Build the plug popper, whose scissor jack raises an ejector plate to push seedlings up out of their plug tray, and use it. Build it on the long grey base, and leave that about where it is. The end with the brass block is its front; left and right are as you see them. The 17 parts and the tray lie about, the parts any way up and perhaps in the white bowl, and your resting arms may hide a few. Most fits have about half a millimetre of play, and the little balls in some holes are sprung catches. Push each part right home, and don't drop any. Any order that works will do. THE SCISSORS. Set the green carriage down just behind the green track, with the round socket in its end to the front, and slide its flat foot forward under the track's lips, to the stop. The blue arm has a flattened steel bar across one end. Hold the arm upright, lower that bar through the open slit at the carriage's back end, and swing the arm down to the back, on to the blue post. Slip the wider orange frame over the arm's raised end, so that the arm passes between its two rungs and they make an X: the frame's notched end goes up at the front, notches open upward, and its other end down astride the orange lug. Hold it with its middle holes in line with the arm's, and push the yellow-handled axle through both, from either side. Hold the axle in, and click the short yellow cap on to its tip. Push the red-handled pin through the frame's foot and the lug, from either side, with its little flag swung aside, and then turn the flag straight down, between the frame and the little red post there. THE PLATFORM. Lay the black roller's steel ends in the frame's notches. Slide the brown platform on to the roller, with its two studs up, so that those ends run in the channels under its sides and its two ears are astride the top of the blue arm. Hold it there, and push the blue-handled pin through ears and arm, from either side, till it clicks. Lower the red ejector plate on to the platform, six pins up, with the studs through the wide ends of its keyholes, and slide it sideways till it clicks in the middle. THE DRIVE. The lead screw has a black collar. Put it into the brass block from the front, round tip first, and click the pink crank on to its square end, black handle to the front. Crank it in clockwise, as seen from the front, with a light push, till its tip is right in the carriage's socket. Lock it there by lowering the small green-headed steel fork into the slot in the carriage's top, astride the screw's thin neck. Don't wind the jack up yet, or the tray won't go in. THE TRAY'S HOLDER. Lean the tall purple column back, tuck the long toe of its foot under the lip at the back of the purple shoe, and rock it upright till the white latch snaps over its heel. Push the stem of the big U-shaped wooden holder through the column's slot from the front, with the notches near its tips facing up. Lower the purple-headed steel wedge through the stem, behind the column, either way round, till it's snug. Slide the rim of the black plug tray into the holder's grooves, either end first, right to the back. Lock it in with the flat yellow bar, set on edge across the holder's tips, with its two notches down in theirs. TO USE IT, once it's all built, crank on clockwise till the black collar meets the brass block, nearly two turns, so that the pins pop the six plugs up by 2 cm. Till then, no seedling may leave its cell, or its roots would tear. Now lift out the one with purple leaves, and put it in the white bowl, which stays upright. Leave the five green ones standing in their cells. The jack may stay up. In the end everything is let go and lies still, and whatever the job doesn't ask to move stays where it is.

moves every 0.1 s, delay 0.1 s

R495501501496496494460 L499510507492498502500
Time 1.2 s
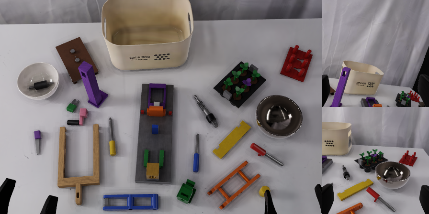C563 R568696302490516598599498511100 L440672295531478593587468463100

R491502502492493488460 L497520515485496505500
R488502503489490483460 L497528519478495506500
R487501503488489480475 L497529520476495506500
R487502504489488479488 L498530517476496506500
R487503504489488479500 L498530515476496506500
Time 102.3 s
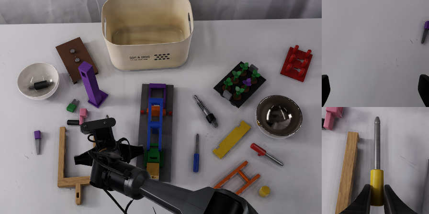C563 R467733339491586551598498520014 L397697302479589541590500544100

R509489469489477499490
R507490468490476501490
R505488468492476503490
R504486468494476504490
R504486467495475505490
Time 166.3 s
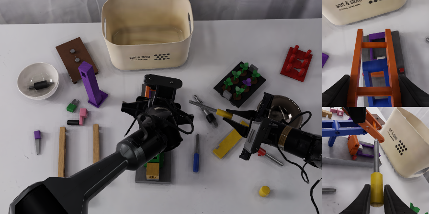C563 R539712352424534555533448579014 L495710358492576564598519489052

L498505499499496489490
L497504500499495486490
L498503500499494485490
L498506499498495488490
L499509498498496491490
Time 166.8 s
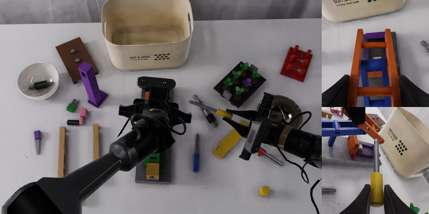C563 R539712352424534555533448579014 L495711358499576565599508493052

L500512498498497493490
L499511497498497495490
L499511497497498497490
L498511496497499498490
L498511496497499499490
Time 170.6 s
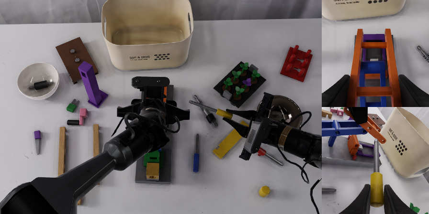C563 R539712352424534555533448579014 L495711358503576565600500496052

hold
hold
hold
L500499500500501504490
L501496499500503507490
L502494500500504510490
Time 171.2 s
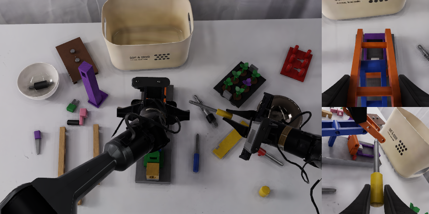C563 R539712352424534555533448579014 L495711358501577564600502496052

L503493502501505511490
L504487505503506511490
L503485505503506512490
L501487506503505509490
L499488507503504507490
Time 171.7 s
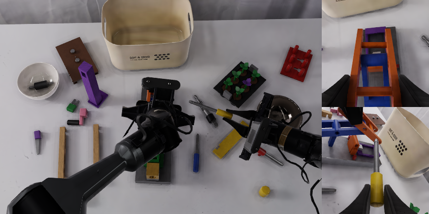C563 R539712352424534555533448579014 L496711356494578562599513493052

L498489507504504505490
L498489507504504505490
L498489507504504504490
L498489507504504504490
L498489507504504504490
L498489507504504504490
L498489507504504504490
L499490506503504504490
L499491506503504504490
L498491506503504504490
L498491506503504503490
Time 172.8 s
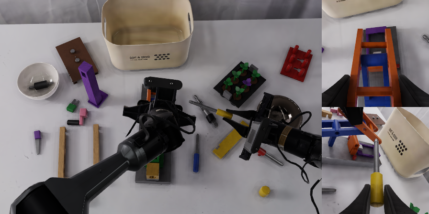C563 R539712352424534555533448579014 L496710356492578562599515492052

L499491506503504503490
L499491506503504503490
L498491506503504503490
L499491506503504503490
L499491506503504503490
L498491506503504503490
L498491506503504503490
L499491506503504503490
L498491506503504503490
L498491506503504503490
L499491506503504503490
L499491506503504503490
L499491506503504503490
L498491506503504503490
L498491506503504503490
L499492506503504503490
L499492506503504503490
L499491506503503503490
L498492506503503503490
L498492506503503503490
L499492506503503503490
L499492506503503503490
L498492506503503503490
L498492506503503503490
L498492506503503503490
L498492506503503503490
L499492506503503503490
L499492505502503503490
L499492505502503502490
L499493505502503502490
L500493504502503502490
L500493504502503502490
L500493504502503502490
L500493504502503502490
L500493504502503502490
L500493504502503502490
L500493504502503502490
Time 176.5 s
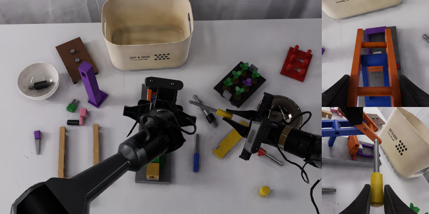C563 R539712352424534554533448579014 L497710356492578562598516492052

L500494504502503502490
L500494504502503501490
L499494504502503501490
L500494504502503501490
L500494504502502501490
L499495504502502501490
L499494504502502501490
L499494504502502501490
L499495504502502501490
L499495504502502501490
L499494504502502501490
L499494504502502501490
L499495504502502501490
L500494504502502501490
L499494504502502501490
L499495504502502501490
L499494504502502501490
L499495504502502501490
L499494504502502501490
L500494504502502501490
L499494504502502501490
L499495504502502501490
L499495504502502501490
L499494504502502501490
L499495504502502501490
L499495504502502501490
L499494504502502501490
L499494504502502501490
L499495504502502501490
L499495504502502501490
L499495504502502501490
L499494504502502501490
L500494504502502501490
L500495504
L499495503
L499495503
L500495504
L500495503
L499495504
L499495504
L499498505502501497490
L499501506502500494490
L498503506502499491490
L497505506502497488490
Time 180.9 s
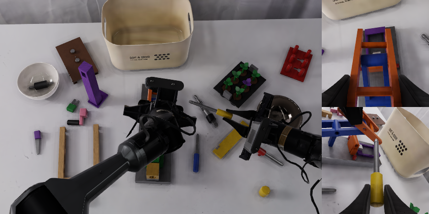C563 R539712352424534554533448579014 L497710355493578562598516490052

L496507506501494487490
L496509506500492485490
L496511506499492486490
L496512505499491487490
L497510504498491488490
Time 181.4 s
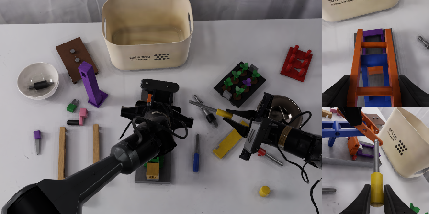C563 R539712352424534554533448579014 L496711356499576564599511488052

L497508504498491489490
L497508503498491489490
L497508503498491489490
L497508503497491490490
L497508503497491490490
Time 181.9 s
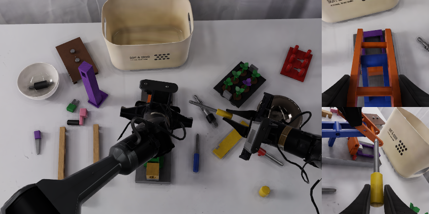C563 R539712352424534554533448579014 L496712356500576565599510488052

L497508503497491490490
L497508503497491490490
L497508503497491490490
L497508503497491490490
L497508502497491491490
L499508497497492493490
L501508495497494494490
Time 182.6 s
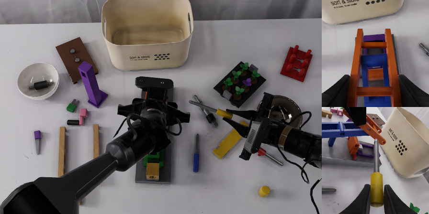C563 R539712352424534554533448579014 L495711359501575566599506491052

L502508494497494495490
L502508494497495495490
L502507494497495495490
L502507494497495495490
L502507494497495495490
L502507494497495495490
L502507494497495495490
L502507494497495496490
L502507494497494496490
L502506494497495496490
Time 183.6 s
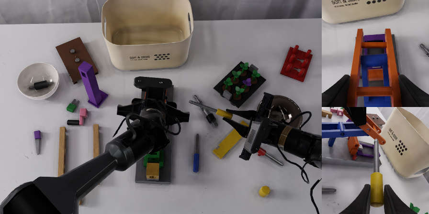C563 R539712352424534554533448579014 L495712359502575566600505492052

L502506494497495496490
L503506494498496496490
L502506494497495496490
L502506494497495496490
L503506494498496497490
L503506494498496496490
L503506494497496496490
L503506494497496497490
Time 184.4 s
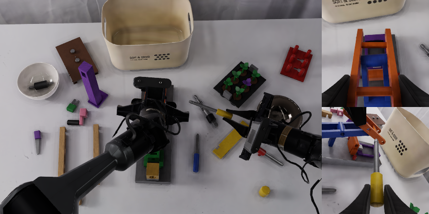C563 R539712352424534554533448579014 L495712359501575566600505492052

L503506494498496497490
L503506494498496497490
L503506494497496496490
L503503493497495494490
L503499492496494491490
L503500492496494491490
L504500492497495492490
L505501492497496494490
L506502493498496494490
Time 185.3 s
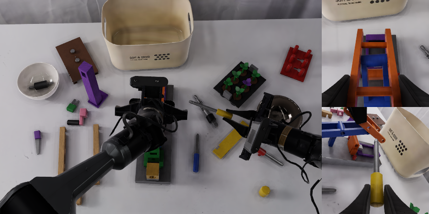C563 R539712352424534554533448579014 L494711359502576565600501495052

L506502493498496495490
L506502493498496494490
L506502493498497495490
L506502493498497495490
L506502493498497495490
L506502493498496495490
L506502493498496495490
L506502492498496495490
L506502492498497495490
L506502493498497495490
L506502493498496495490
L506502493498496495490
L506502493498496495490
L506502493498496495490
L506502493498496495490
L505502493498497496490
L504502494498498497490
L504501495
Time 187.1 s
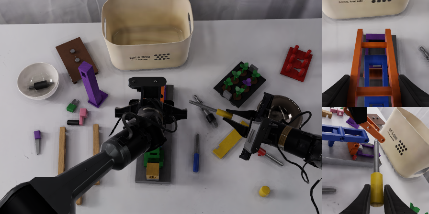C563 R539712352424534554533448579014 L494712358503576565600499498052

L504500496
L504500496
L504500496
L504500496
R491508501499494498490 L503493497499499495490
R482516502499489497490 L502486497499498492490
R477522501498485496490 L502482498499497490490
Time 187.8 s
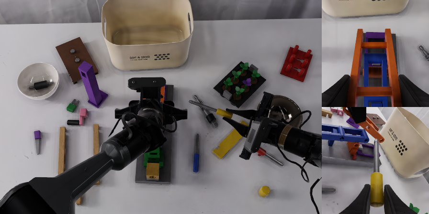C563 R539712353423535553531448579014 L494711358504577564600496499052

R476523498498485496490 L502482499499497490490
R480519497498486496490 L502485500499498491490
R486512497499491498490 L503490500499499494490
R489509497499493499490 L505494501500500496490
R490509497499493499490 L505496501501501497490
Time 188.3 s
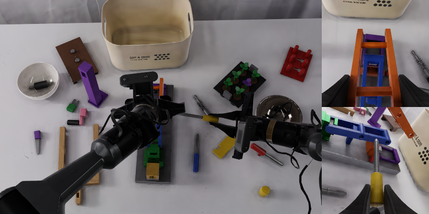C563 R531720353417540539515448584014 L493706357508577563599487504052

R490509498499493499490 L505496501
R490509497499493499490 L505496501
R490508497499494499490 L505497501
R490508496499494499490 L504497501
R490508497499494499490 L504497501
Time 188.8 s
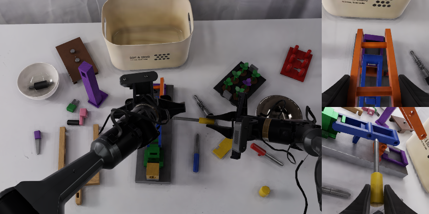C563 R529723353416542533508448585014 L494706357508577563599486504052

R492506497499496499490 L504498501
R494504497499497500490 L504497501
R496502498 L504497501
R497502498 L504498501
R497501498 L504498501
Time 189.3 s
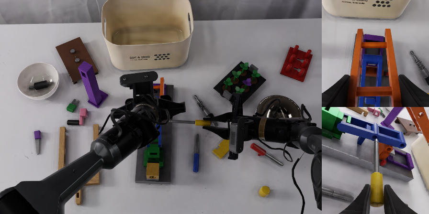C563 R527725352415543530504448585014 L494706357508577563599486504052

R497501498 L504497501
R497501498 L504498501
R497501498 L504498501
R497501497 L504498501
R497501497 L504497501
R498501498 L504497501
R498501498 L503498501
R498501498 L503498501
R498501498 L503498500
R498501498 L503498500
R498501499 L503498501
L503498501
L503498500
L503498500
L503498500
L503498500
R497501501 L503498500
R495502502 L503499500
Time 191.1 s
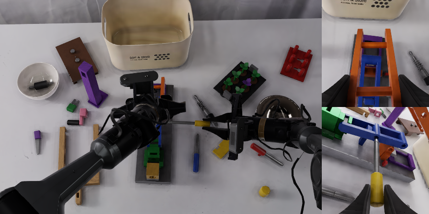C563 R527725352414543529504449586014 L494705357509577563599486503052

R493503503 L502499500
R493503504
R493503506
R496502507
R499502506
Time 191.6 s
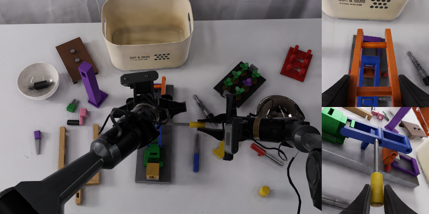C563 R524726352413542527502449586014 L494705357510576564599485503052

R501502505
R501501504
R501501504
R501501504
R501501504
R501501504
R501501503
R501501502
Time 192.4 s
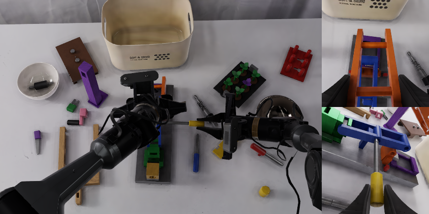C563 R523726353414542528503449586014 L494705357510576564599485503052

hold
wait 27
R496500501
R491500501
R489500502
R489499502
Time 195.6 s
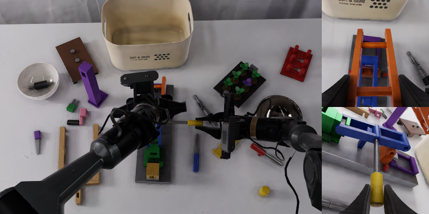C563 R522726353414543529504449586014 L494705357510576564599485503052

R491499502
R492499502
R491499502
R491499502
R492499502
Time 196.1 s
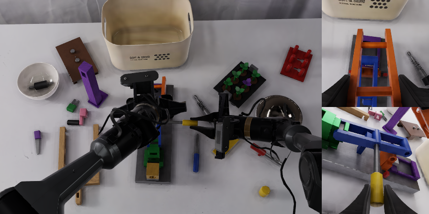C563 R519726353414542529504449586014 L494705357510576564599485503052

R493499502
R493499502
R493499502
R493499502
R493499502
R493500502
R493500502
R494499502
R494499502
R494499501
R494499501
R494499501
R494499501
R494499501
R494499501
R494499501
R497499501
R499499501
hold
hold
hold
R499499501
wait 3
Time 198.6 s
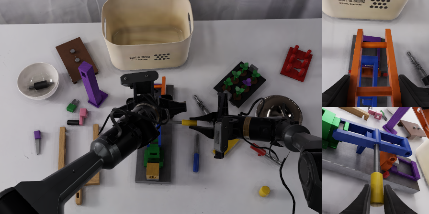C563 R519727354415543529503449586014 L494705357510576564599485503052

hold
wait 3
R500494499
R500490499
R500487497
R500484495
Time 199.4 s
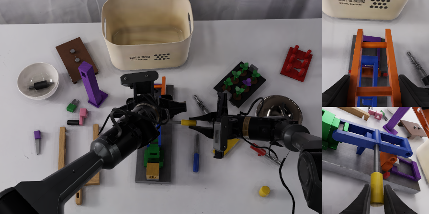C563 R518726353415544529504450586014 L494705357510576564599485503052

R500485492
R499488489
R500492490
R500495489
R499496487
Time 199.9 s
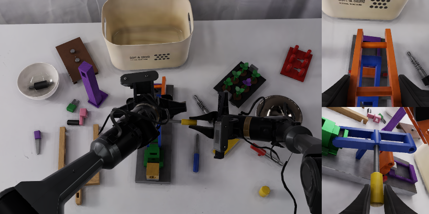C563 R518723352415543530504449586014 L494705357510576564599485503052

R499496487
R499497489
R499497492
R499497493
R499497493
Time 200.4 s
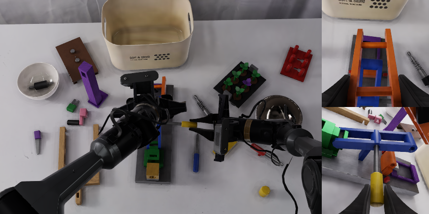C563 R518723351415543530505450587014 L494705357510576564599485503052

R499499494
R499502496
R499502497
R500501497
R500501497
R500501497
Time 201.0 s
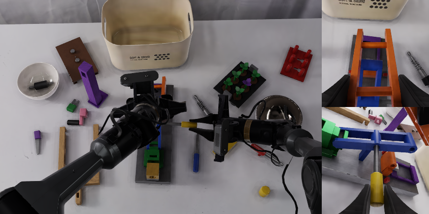C563 R518723350415543530505449586014 L494705357510576564599485503052

R500501497
R500501497
R500501497
R500501497
R500501498
R500501498
R500501498
R501500498
R501500498
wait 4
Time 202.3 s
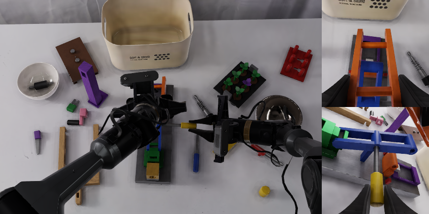C563 R518723350414543529504449586014 L494705357510576564599485503052

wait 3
R504501500500500499490
R508501501499501498490
R512501501
R515500500
R518500500
R518500499
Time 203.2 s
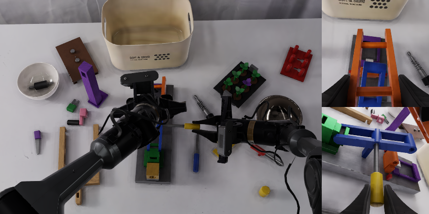C563 R521723349415543529503450586014 L494705357510576564599485503052

R514500499
R512499499
R511498500
R512497500
R513497501
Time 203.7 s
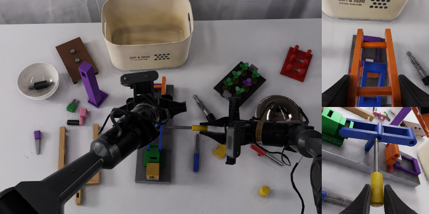C563 R525724348415544528502450587014 L494705357510576564599485503052

R513496501
R512496501
R509496501
R506497502
R504497503
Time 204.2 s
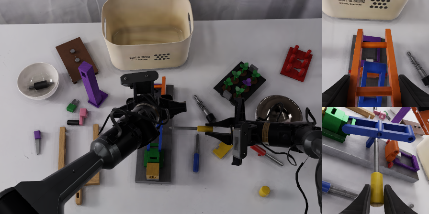C563 R528723348415544528502450587014 L494705357510576564599485503052

R504497503
R504498503
R504498503
R504498503
R504497504
R504497504
R503498503
R503498503
R503498503
R503498503
R503498503
R503498503
R502499503
R501500502
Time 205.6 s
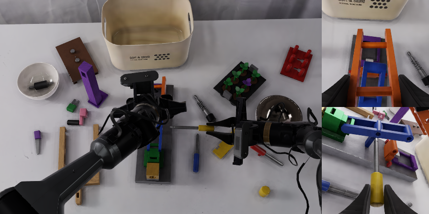C563 R529723348415544528503449586015 L494705357510576564599485503052

R501500502
R501500502
R501500502
R501500502
R501500502
R501500502
R501500502
R501500502
hold
L500504501500499498490
L500508501500498497490
L501510501500498496490
L499512500500498496490
L498513501
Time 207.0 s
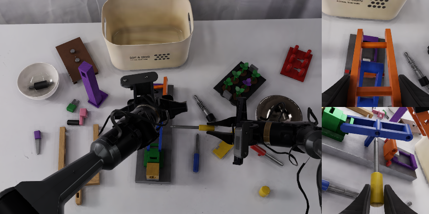C563 R529723348415544529503450586015 L496706357512576564598481504052

L497514501
L497512502
L497510502
L497509501
L496508501
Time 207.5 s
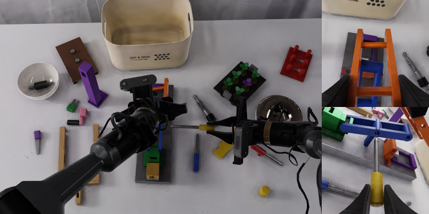C563 R529723348415544529503450586015 L496708357514575565597478504052

L496508501
L496508501
L496508501
L496508500
L496508501
L496508501
L496508501
L496508501
L497508500
L496508501
L496508501
L496508500
L496508500
L496508500
L497507501
L497507501
L497507501
L497507501
L497507501
L497507501
L497507501
L497506501
L497504500
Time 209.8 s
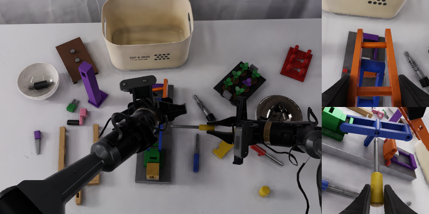C563 R529723348415544529503450586015 L495709357513575565598479504052

L498502500
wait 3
L501502500
L503504500
L505504500
L506502499
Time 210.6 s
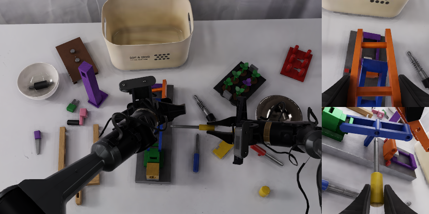C563 R529723348415544529503450586015 L495711358512575564598480505052

L506500499
L505498499
L505498499
L505497499
L505497499
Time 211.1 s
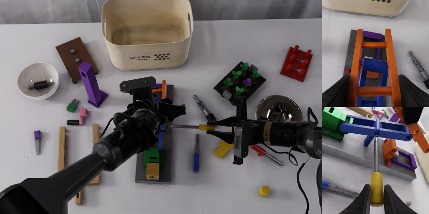C563 R529723348415544529503450586015 L495712358512576564598480506052

L505498499
L504497499
L504497499
L504497499
L504497499
L504497499
L503498499
L502499499
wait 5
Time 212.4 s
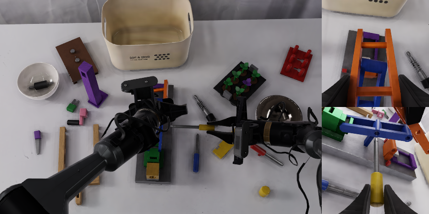C563 R529723348415544529503450586015 L496711358513575565598479505052

hold
L502500499500501503490
L503500499500502505490
L503501499500503507490
L503501499500504508490
